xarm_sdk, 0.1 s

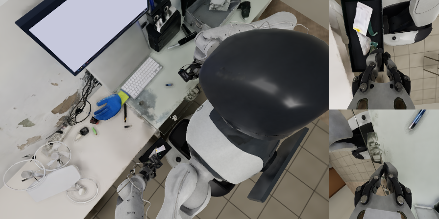R 266 -208 95, -13 33 -93, 94 -25 -22, 0. L 116 316 8, -6 -54 -84, -99 10 1, 2. Camera 147 190 983, 14 -16 -98, -76 -65 0
right.set_servo_cartesian([265.8, -208.3, 95.1, -166.9, -16.5, 71.2])
right.set_gripper_position(0)
left.set_servo_cartesian([115.7, 316.5, 7.5, 179.2, -32.9, -95.3])
left.set_gripper_position(13)

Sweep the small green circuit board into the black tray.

right.set_servo_cartesian([266.9, -208.3, 96.1, -167.0, -16.6, 71.1])
left.set_servo_cartesian([127.5, 300.2, 44.6, 180.0, -33.1, -95.8])
left.set_gripper_position(0)
